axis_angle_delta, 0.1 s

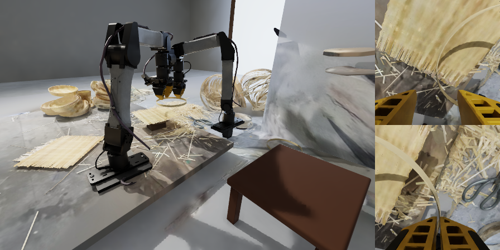R 233 -134 231, 2 0 -100, 45 -89 1, 2. L 163 10 266, 0 0 -100, 44 -90 0, 44. Camera -520 437 458, 70 -59 -40, -65 -76 0

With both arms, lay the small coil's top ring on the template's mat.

right position: 0.1 0.2 -0.6; rotation: -0.17 0.98 -0.05 1.3; gripper: 0.0
left position: 0.0 0.0 0.0; rotation: -0.37 -0.92 -0.10 0.1; gripper: 4.4
